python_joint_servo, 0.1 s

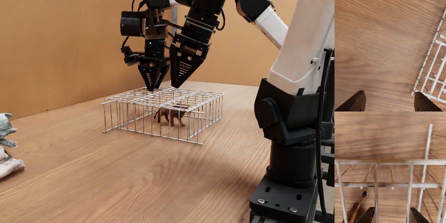R joints 25 137 126 -77 2 24, 436 -54 92, 6 -1 -100, 1 -100 1, 27. L joints -30 74 57 -61 -16 -49, 239 160 151, 32 12 -94, 34 -94 0, 42. Camera -53 709 243, 49 -84 -24, -87 -50 0
right.servo_j([0.438, 2.383, 2.204, -1.336, 0.027, 0.416])
right.gripper.move(0.027)
left.servo_j([-0.525, 1.284, 1.000, -1.059, -0.271, -0.852])
left.gripper.move(0.042)

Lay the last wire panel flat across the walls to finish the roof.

right.servo_j([0.445, 2.349, 2.200, -1.342, 0.025, 0.423])
right.gripper.move(0.014)
left.gripper.move(0.043)
